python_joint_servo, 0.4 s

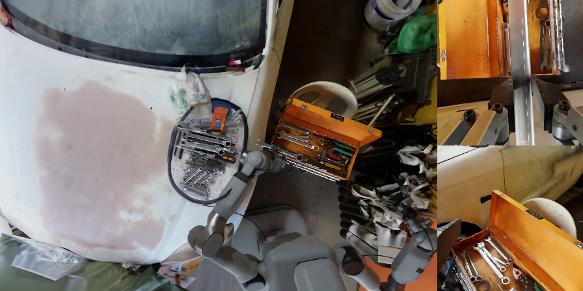R joints -124 55 121 119 66 -33 -56, 300 -457 132, 90 35 -26, 36 -93 -1, 100. L joints 110 61 -86 -88 -57 2 55, 518 -19 74, 14 -49 -86, -80 46 -39, 16. Camera 514 274 1492, 5 -1 -100, -16 -99 0
right.servo_j([-2.162, 0.956, 2.104, 2.077, 1.154, -0.582, -0.979])
right.gripper.move(0.100)
left.servo_j([1.926, 1.060, -1.496, -1.544, -0.989, 0.039, 0.968])
left.gripper.move(0.016)

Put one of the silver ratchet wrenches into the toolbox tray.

left.servo_j([2.007, 1.177, -1.512, -1.522, -1.011, 0.089, 0.870])
left.gripper.move(0.000)
